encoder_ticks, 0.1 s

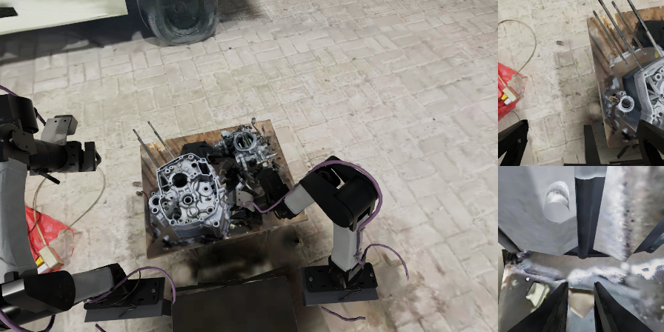R joints 36 109 32 29 -43 -37, 221 -10 18, 1 84 -54, 100 -1 0, 21. L joints 14 74 91 -80 6 11, 271 360 303, 46 1 -89, 2 -100 0, 90. Camera -118 -36 872, 52 -4 -85, -7 -100 0
2456,3291,2418,2382,1560,1631,21,2203,2893,3079,1143,2113,2178,90

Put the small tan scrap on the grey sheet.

2456,3291,2418,2382,1560,1633,20,2203,2893,3079,1143,2113,2178,90
